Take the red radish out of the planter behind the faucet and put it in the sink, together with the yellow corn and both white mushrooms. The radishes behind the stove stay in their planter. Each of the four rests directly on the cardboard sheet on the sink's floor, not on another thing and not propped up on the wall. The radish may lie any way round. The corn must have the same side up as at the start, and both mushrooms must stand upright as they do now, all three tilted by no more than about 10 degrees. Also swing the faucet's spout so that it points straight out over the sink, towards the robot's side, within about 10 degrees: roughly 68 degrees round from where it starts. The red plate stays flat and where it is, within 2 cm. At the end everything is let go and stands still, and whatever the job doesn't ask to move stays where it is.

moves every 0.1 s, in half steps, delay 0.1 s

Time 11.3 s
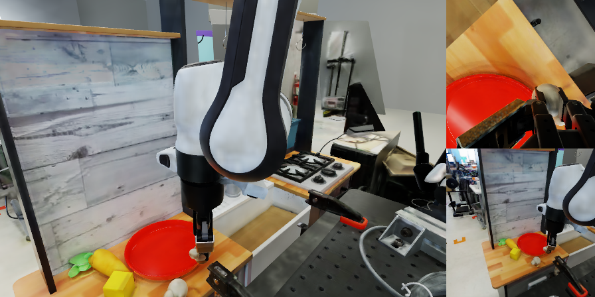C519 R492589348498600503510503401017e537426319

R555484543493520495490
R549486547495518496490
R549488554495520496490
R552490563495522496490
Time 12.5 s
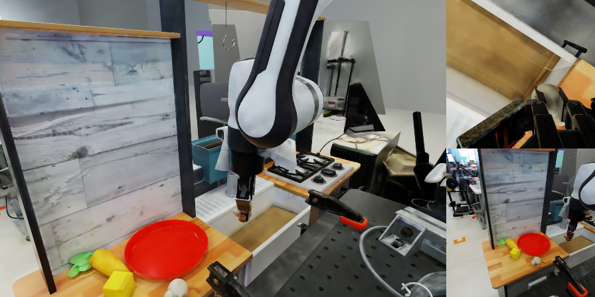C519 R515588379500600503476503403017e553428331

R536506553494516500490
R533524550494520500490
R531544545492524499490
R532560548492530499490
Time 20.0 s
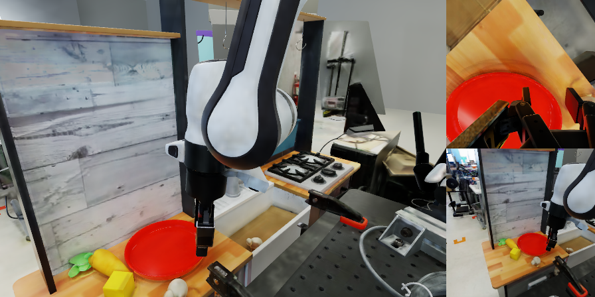C519 R488588349491600497510498401043e544428326

R477476441503478503500
R482476449501480503500
R487476455501482503500
R489476460501484503500
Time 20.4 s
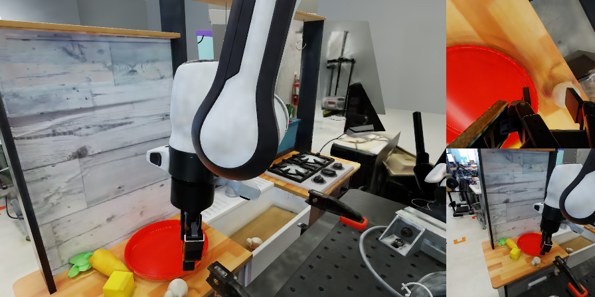C519 R483588341490599496521498402043e540428323

R491476465504486501500
R494478468504488501500
R496478471504490501500
R501478479502492501500
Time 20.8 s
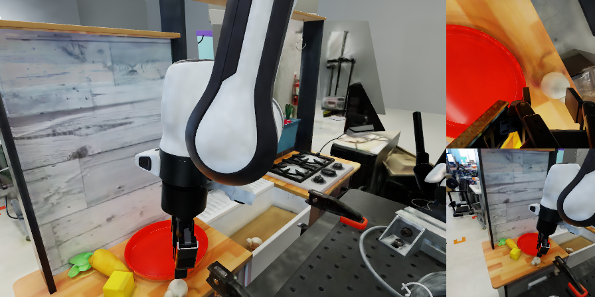C519 R480588337489599496526499403043e539428322

R504478482502492501500
R504478484502492501500
R504478482502494501500
R502478482502494501500
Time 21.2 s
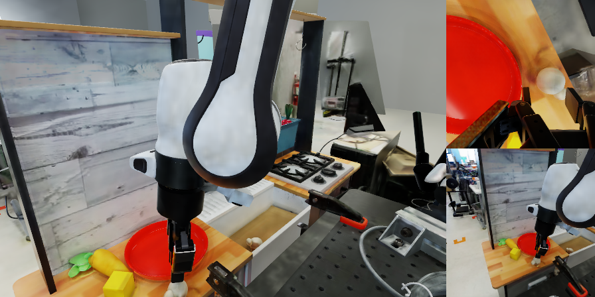C519 R479588335489599495529499404043e538427321

R504478484
R505478485
R507478488
R508478490
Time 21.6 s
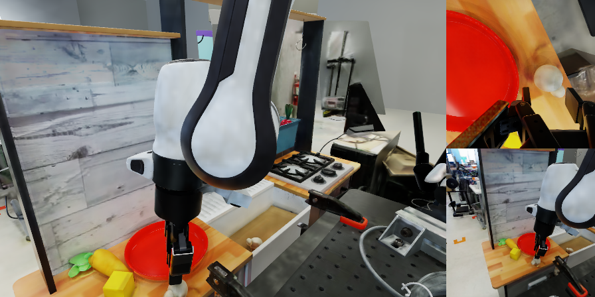C519 R478588334489599495529499404043e538427321

R508478490
R508478490
R507480492
R506484494
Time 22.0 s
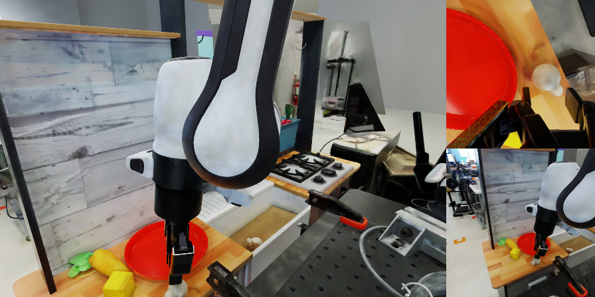C519 R479587333489599496531499405043e538427320

R503490497
R501496498
hold
R498504499
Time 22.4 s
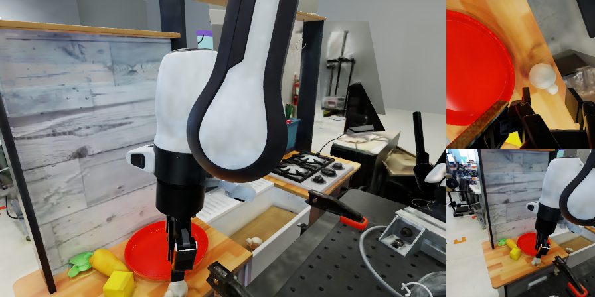C519 R479584333489599496531500405043e539424319

R497504501
R497504501
R497504501
R497504501
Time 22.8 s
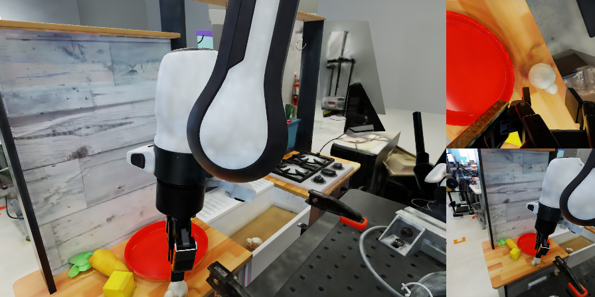C519 R479585333489599496531500405043e539424319

R497504501
R497504501
R497504501
R497504501
R497504501
R497504501
R497504501
R497504501
R497504501
R497502501
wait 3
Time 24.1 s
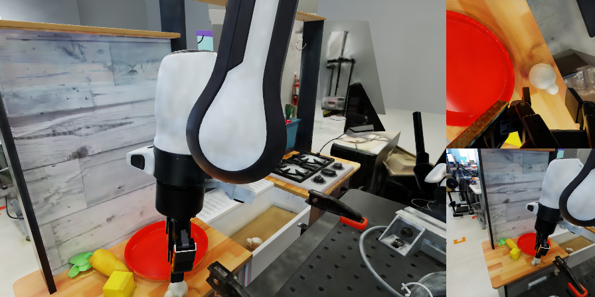C519 R479585333489599496531500405043e538426319

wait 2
R500524500
R500544500
R499548502
R499554504
R498550506
R497544508
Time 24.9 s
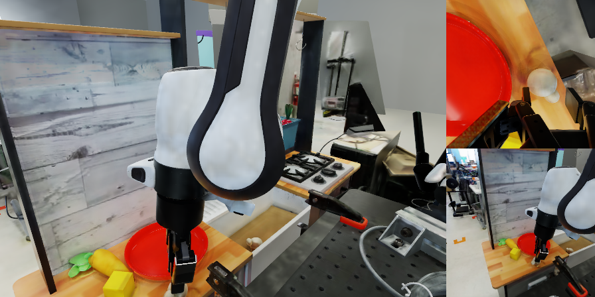C519 R479591332489599495531499405043e536429320

R499534508
R499528508
R499524508
R500522506
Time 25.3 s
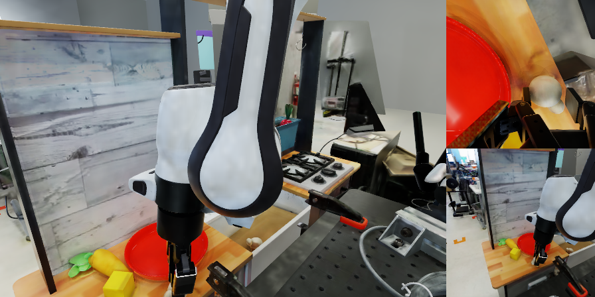C519 R479596332489599495531499405043e533434321

R500520506
R500518506
R502514507
R502512507
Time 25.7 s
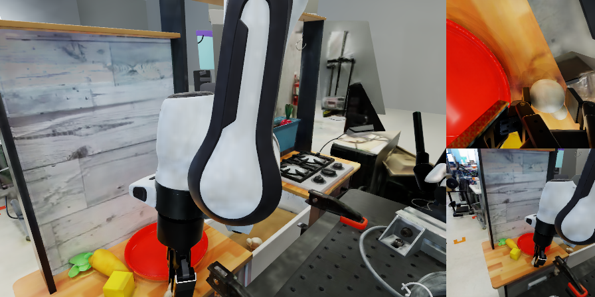C519 R479599332489599495531499405043e532436322

R502510507
R502508507
R502504507
R502504507
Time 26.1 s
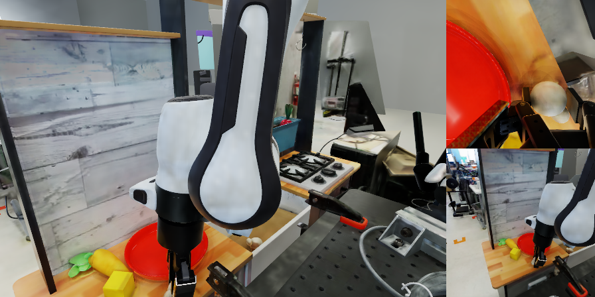C519 R479600332489599495531499405043e531437322

R502502505
R502502505
hold
hold
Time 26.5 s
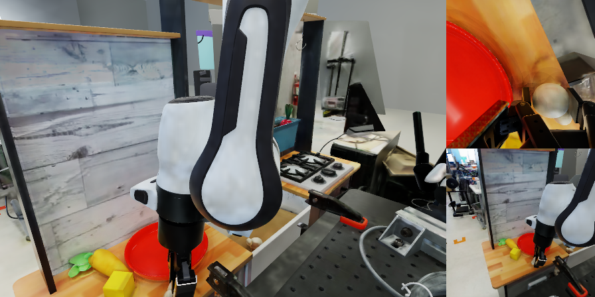C519 R479600333489599496531500405043e531437322

hold
hold
R500500500500500500460
R500500500500500500460
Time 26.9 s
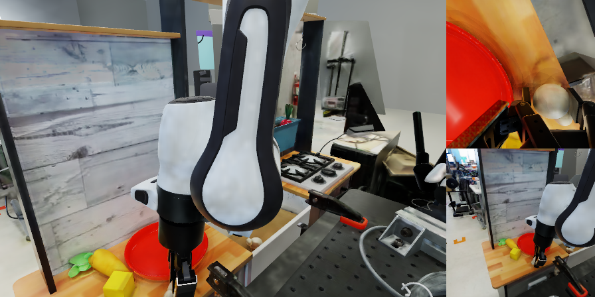C519 R479600333489599496531500405042e531438322

R500500500500500500460
R500500500500500500469
R500500500500500500478
R501500498500500500483
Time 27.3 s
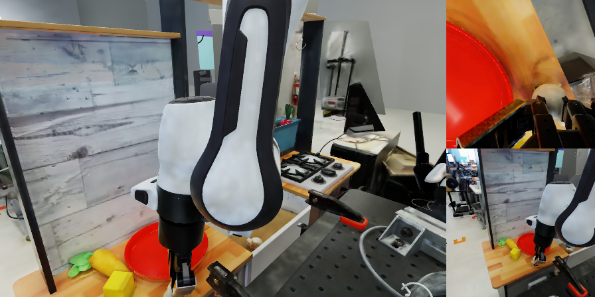C519 R479600333489599496531500405017e531437322

R501500498500500500483
R501500498500500500483
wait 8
R502480501
R502462501
R504440501500504500490
R506420502500508500490
R526414522498518499490
R546416542499528497490
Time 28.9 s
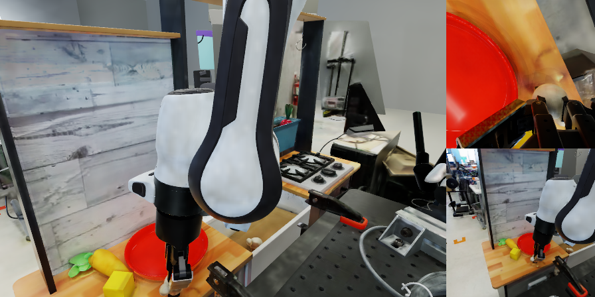C519 R477596334487599497529501404017e532434321

R555432547498530495490
R564452557496532494490
R566468560496532494490
R566480564496532494490
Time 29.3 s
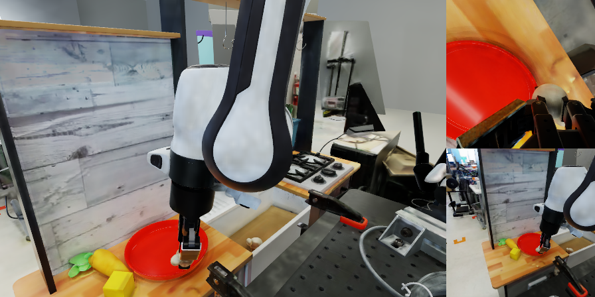C519 R483589343486599500515502401017e539429322

R551484546496524494490
R552486551496524494490
R552488557496528494490
R556490569496532494490
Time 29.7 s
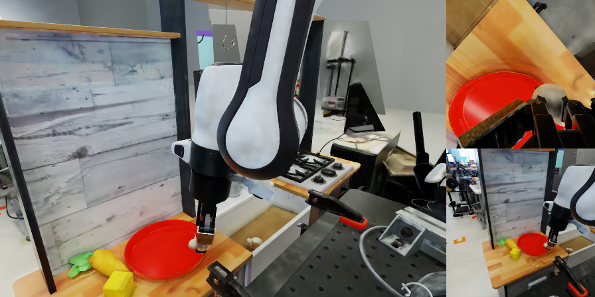C519 R491588353486599502500502400017e544428326

R545490557496524494490
R547492564496524494490
R548494568495528496490
R551496576495532496490
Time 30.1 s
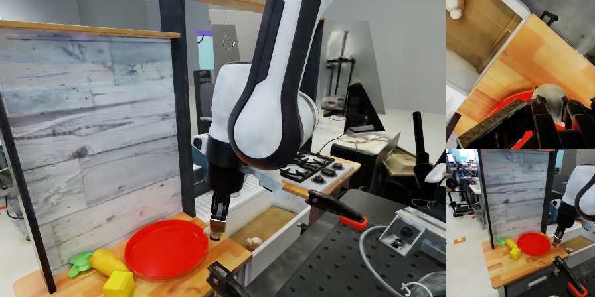C519 R497588361486599503489502401017e548428329

R540496559495524496490
R540500561495524496490
R539504563495526496490
R544506573494532498490
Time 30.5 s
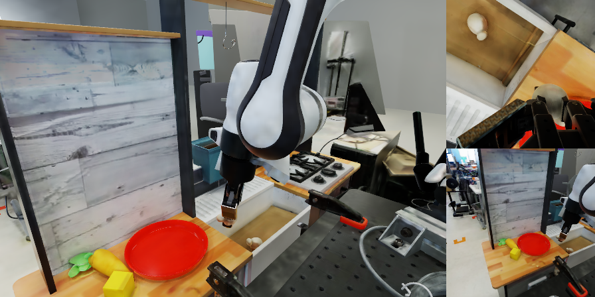C519 R504588371487599505477502403017e553428331

R536506560494524498490
R539514563494528498490
R538522567494530498490
R538526571492534497490
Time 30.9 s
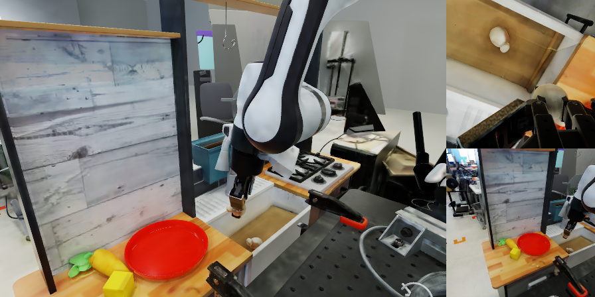C519 R510588381488599507464502407017e557430334

R529548568492536497490
R516570561494540498490
R506578549494538498490
R492592535494530498490
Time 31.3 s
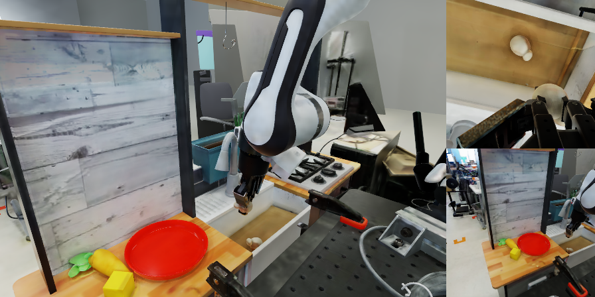C519 R514594390489599508448502415017e557436338

R481598529496524499490
R477600528496520499490
R480580525498516499490
R486572522498510499490
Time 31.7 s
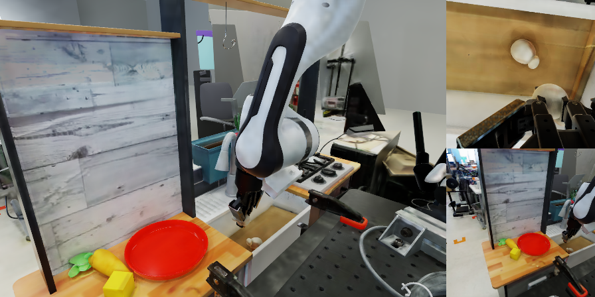C519 R513608393491599508438501421017e553449341

R489564519497506501490
R491556518
R495550515
R495542513
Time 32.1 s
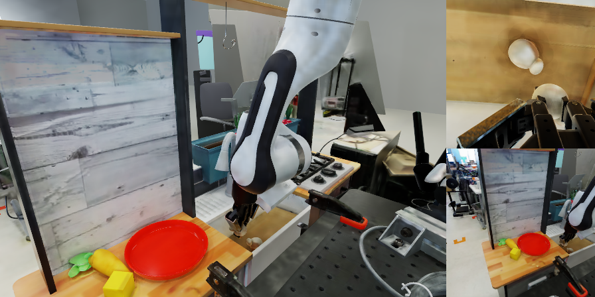C519 R512615394491599508437501422017e552456342

R497536509
R497530508
R497524508
R497522508
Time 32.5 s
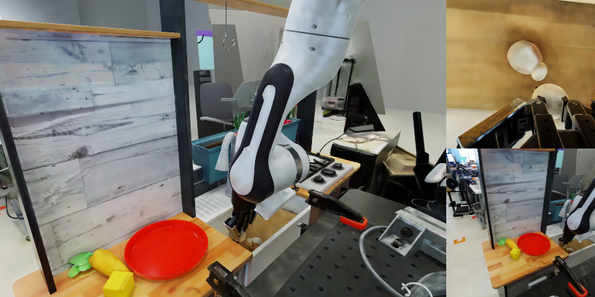C519 R511620395491599508437500422017e551461343

R498520506
R498518506
R499516504
R499512504
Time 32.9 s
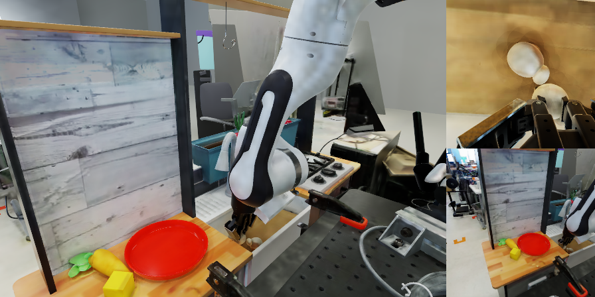C519 R511622395491599508437500422017e551464343

R499510504
R499508504
R499506504
R499504504
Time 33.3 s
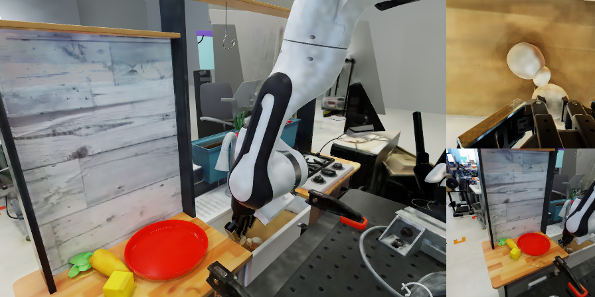C519 R511623395491599508437500423017e551465343

R499504504
hold
hold
hold
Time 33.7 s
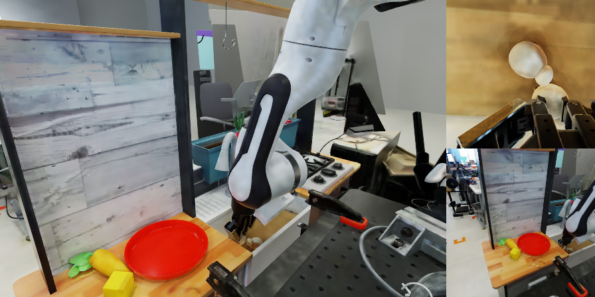C519 R511624396491599508436500423017e551465343

hold
hold
R501500496
R501500496
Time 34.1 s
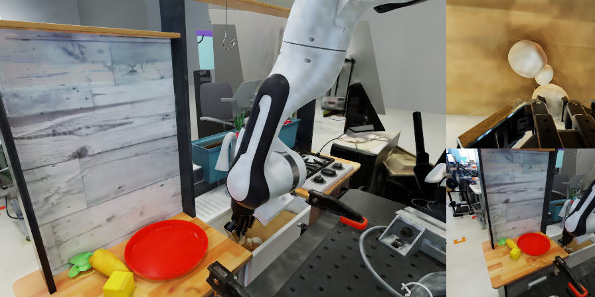C519 R511624396490599508436500423017e551466343

R503500497
R503500497
hold
R503500497500500500526
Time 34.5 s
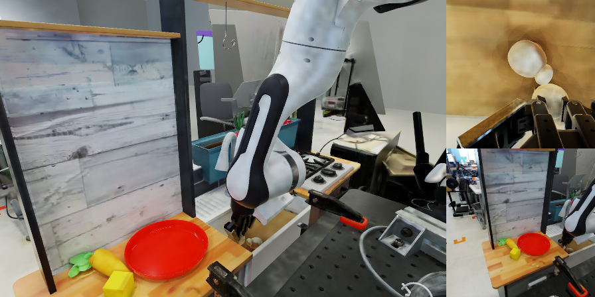C519 R511624396491599508436500423017e551466343

R503500497500500500526
R503498497500500500526
R503498499500500500518
R502496501500500500509
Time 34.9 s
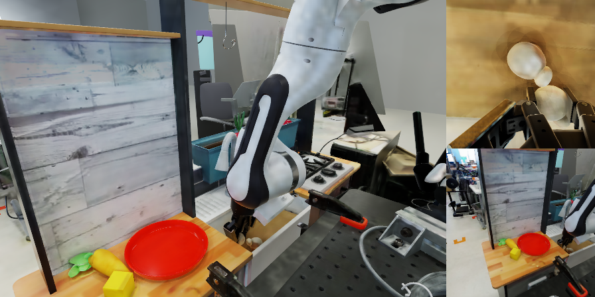C519 R511624396491599507436500423038e551466343

hold
hold
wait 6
R501464498
R501430498
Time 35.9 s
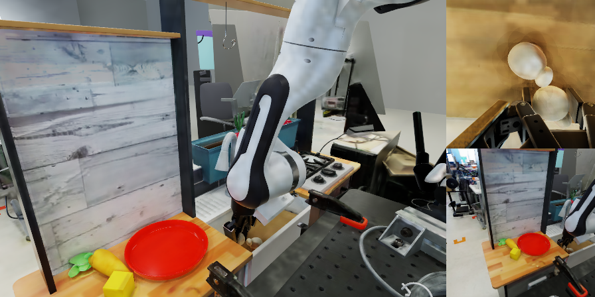C519 R511624396491599507436500423043e551464343

R509388486
R521356471
R521344442500498500509
R515342416501496503509
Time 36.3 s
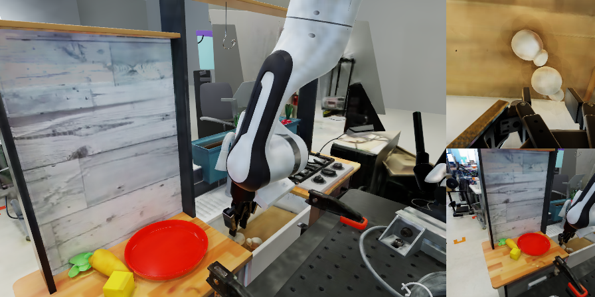C519 R511612397490599508436500423044e552454342

R485358395504494506506
R456374386507494509500
R435408398508494507500
R424436415508496507500
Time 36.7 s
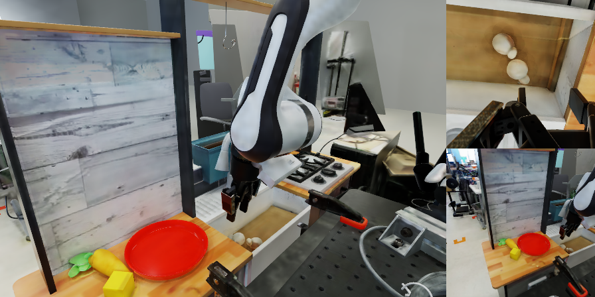C519 R508593384487599508439499420051e553436335

R417456434508498507500
R441472462508500507500
R439484474509502505500
R435488481509502505500
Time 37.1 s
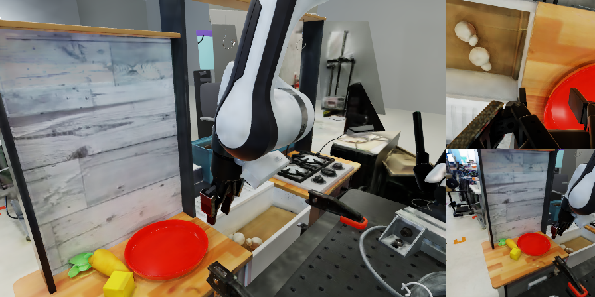C519 R496587373484598509443498418051e547429329

R421490478508502507500
R431492486508504507500
R424492487508504507500
R418494492510504508500
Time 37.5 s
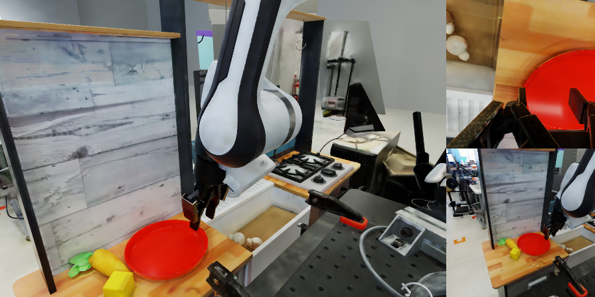C519 R487586367482598509445498417051e542429325

R406496490510502508500
R421500495508502507500
R415504493508502507500
R414508492508502507500
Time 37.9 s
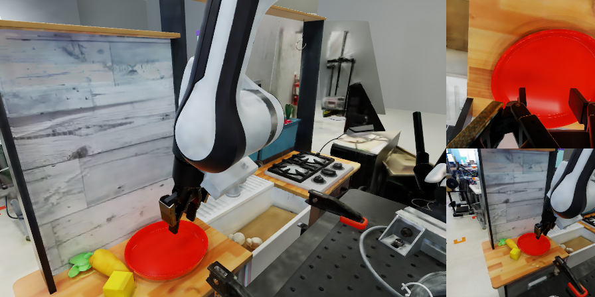C519 R477584362480597511446498416051e536429321

R403510491510502508500
R419512494508502507500
R414512492508502507500
R410512491508502507500
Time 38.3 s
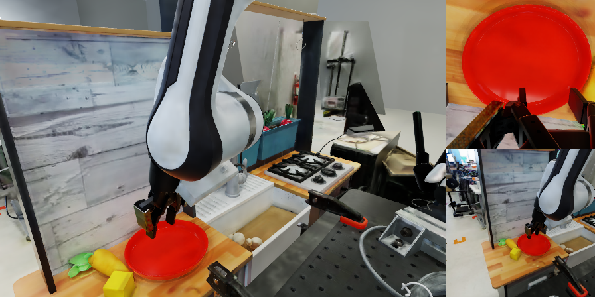C519 R466584358477597512448498415051e531431317

R403512491509502510500
R415512493508504507500
R421514495508504507500
R429514498508504507500
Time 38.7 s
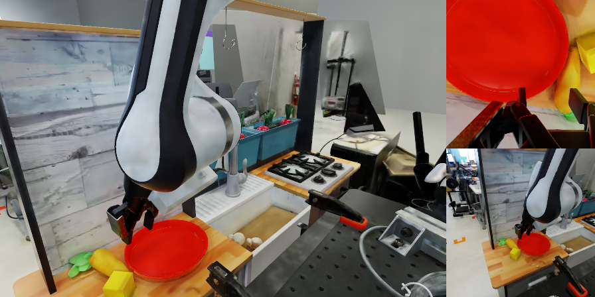C519 R455583354475596513449499414051e526433313

R434512502506502506500
R440512502506502506500
R447512504506504506500
R454512505505504504500
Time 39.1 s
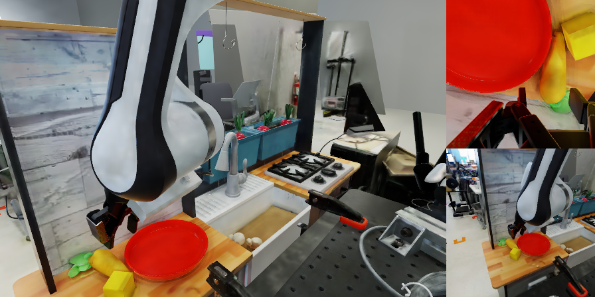C519 R448584351473595514451499413051e523435310

R457512506505504504500
R461512507505504504500
R466512507505504504500
R468512507505504504500
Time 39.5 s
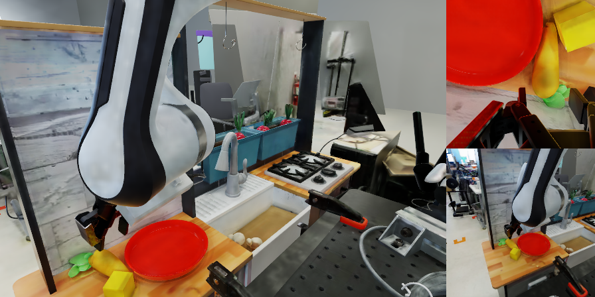C519 R444584350472595515451499413051e521436309

R469512508503504503500
R471512509503506503500
R475512510503506503500
R478512509504506501500
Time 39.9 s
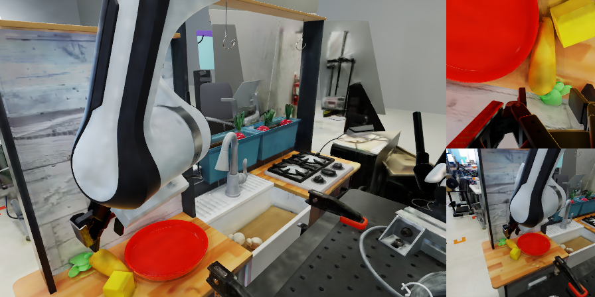C519 R442584350471595515451499413051e520437308

R480512510504504501500
R481510510
R483510511
R483510511504506501500
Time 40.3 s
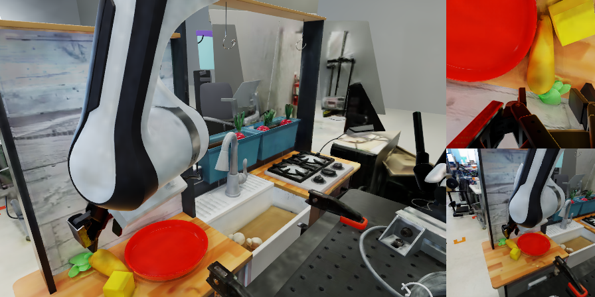C519 R442584349471594516451499413051e520437307

R487510508
R488510504
R493506502
R497502503
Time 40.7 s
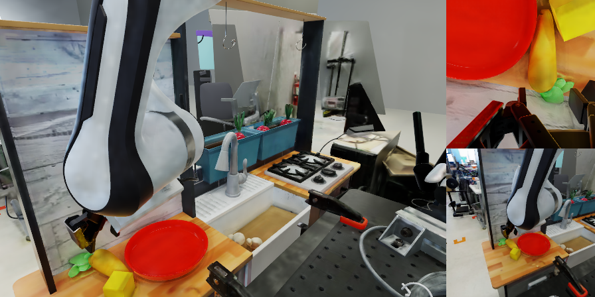C519 R440585350471594517449501414051e518439306

R501498504
R503496503
R503496499
R503496499
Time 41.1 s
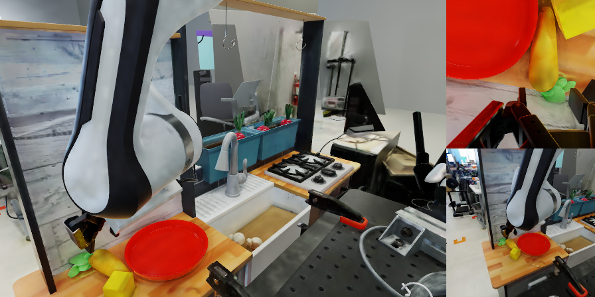C519 R440585351471594518449501414051e517440306

R501496496
R501496496
R501496496
R501496496
R503498497
R503498497
R503498497
R503498497
R503498497
R503498497
R503498499
hold
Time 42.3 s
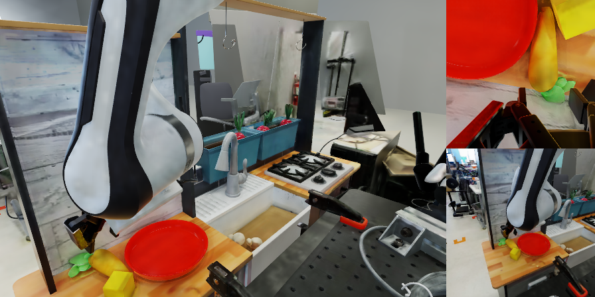C519 R440585351471594518449501414051e517440306

hold
hold
hold
hold
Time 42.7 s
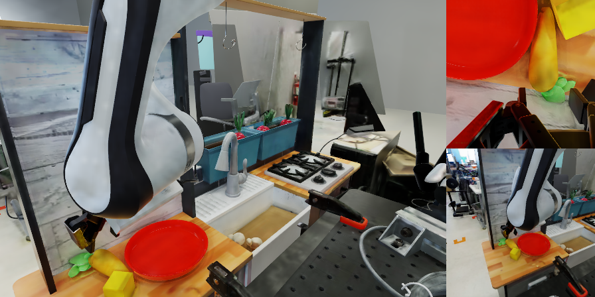C519 R440585351471594518449500414051e518440306

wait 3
R482516508500496500500
R466528518
R466530518
R470548519
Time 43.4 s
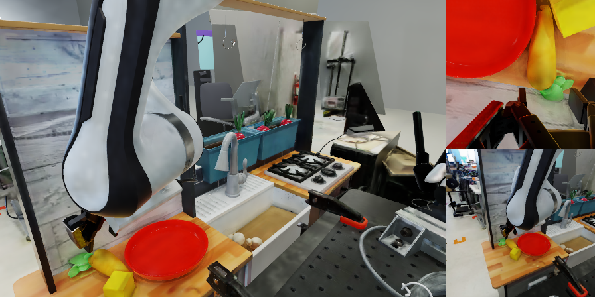C519 R439585351470594518449500414051e518440306

R477562515
R481568512
R483564511
R481556510
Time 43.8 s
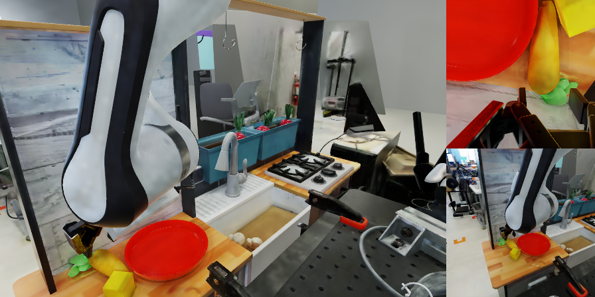C519 R437590352470594517449500414051e517444308

R481548510
R481544510
R483540511
R484538509
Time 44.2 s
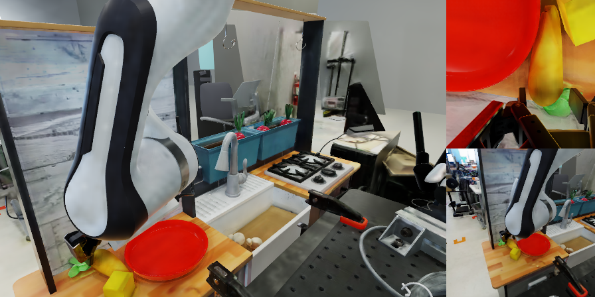C519 R437595352471594517449500414051e515449308

R484536509
R484534509
R484532509
R486528510
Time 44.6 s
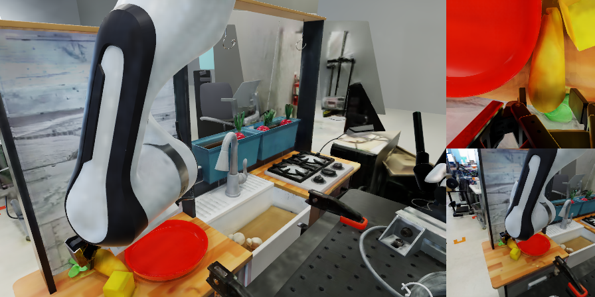C519 R437597352471594517449500414051e515450308

R486526510
R486524510
R486522510
R486520510
